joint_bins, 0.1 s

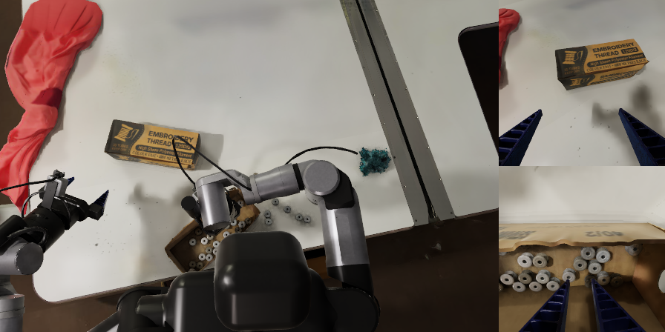R joints -100 -21 80 -99 -91 82 -28, 242 54 59, -1 -1 -100, 63 -77 0, 31. L joints 46 67 57 -122 109 50 119, 339 417 222, 74 -31 -60, -39 -92 -1, 103. Camera 71 -1 1221, 29 -2 -96, -5 -100 1

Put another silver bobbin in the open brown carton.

121 121 120 124 119 135 126 78 128 128 128 128 128 128 128 255
